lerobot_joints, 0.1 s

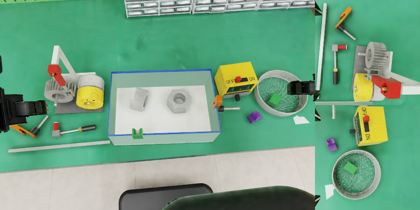R joints -14 -68 5 -102 -128 70 -63, 432 -418 254, 39 -4 -92, -10 -99 0, 106. L joints -22 67 -12 -99 131 72 66, 446 402 256, 39 2 -92, 7 -100 1, 106. Camera 151 58 862, 41 -4 -91, -10 -99 0
{"right_j1.pos": -13.6, "right_j2.pos": -67.9, "right_j3.pos": 4.9, "right_j4.pos": -101.6, "right_j5.pos": -128.4, "right_j6.pos": 69.8, "right_j7.pos": -63.5, "right_grip.pos": 100, "left_j1.pos": -22.3, "left_j2.pos": 66.7, "left_j3.pos": -12.1, "left_j4.pos": -98.5, "left_j5.pos": 130.9, "left_j6.pos": 72.0, "left_j7.pos": 66.0, "left_grip.pos": 100}

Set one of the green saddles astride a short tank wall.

{"right_j1.pos": -14.8, "right_j2.pos": -66.7, "right_j3.pos": 7.4, "right_j4.pos": -100.2, "right_j5.pos": -128.3, "right_j6.pos": 67.4, "right_j7.pos": -65.4, "right_grip.pos": 62, "left_j1.pos": -22.3, "left_j2.pos": 66.7, "left_j3.pos": -12.2, "left_j4.pos": -98.6, "left_j5.pos": 130.9, "left_j6.pos": 72.0, "left_j7.pos": 66.1, "left_grip.pos": 100}
